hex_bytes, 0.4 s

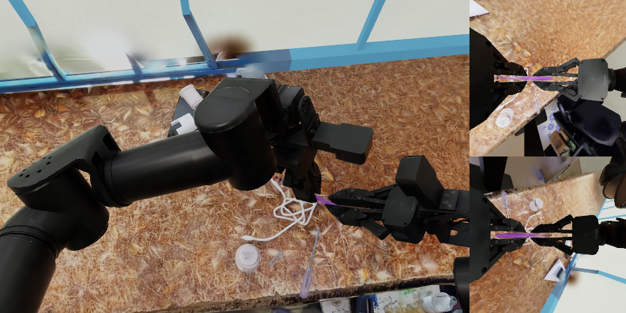R 195 620 216, -63 69 34, 48 0 88, 14. L 151 617 239, 37 91 -20, -48 0 -88, 14. Camera 740, 0 89 46, 100 0 0

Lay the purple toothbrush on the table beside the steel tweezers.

8007FC7FC800800800FFF80080080080080080084D
